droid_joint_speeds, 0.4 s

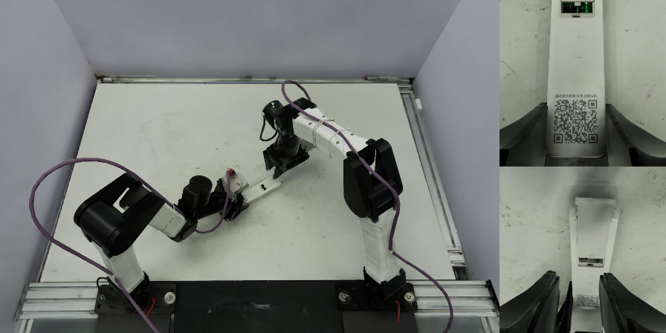R joints 32 123 102 -68 1 89, 341 -57 72, 4 1 -100, -84 -53 -4, 25. L joints -37 102 23 53 19 8, 274 37 19, 48 -78 -41, -85 -53 1, 36. Camera -159 13 945, 51 0 -86, -1 -100 -1

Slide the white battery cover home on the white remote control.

[0.05, 0.06, 0.00, 0.01, 0.66, 0.05, 1.00, 0.00, 0.00, 0.00, 0.00, 0.00, 0.00, 1.00]
